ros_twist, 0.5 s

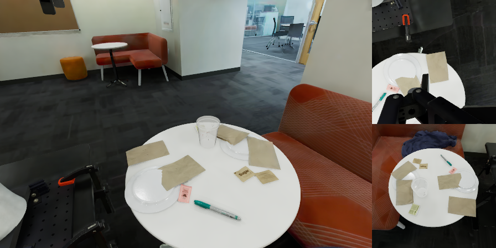R 255 168 501, -8 17 -98, 19 97 15, 88. Camera 299 -398 489, 37 77 -52, 89 -45 -4

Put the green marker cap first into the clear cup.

twist: {linear: {x: 0.135, y: -0.176, z: -0.163}, angular: {x: 0.10, y: 0.20, z: -0.32}}
gripper: {position: 0.081}
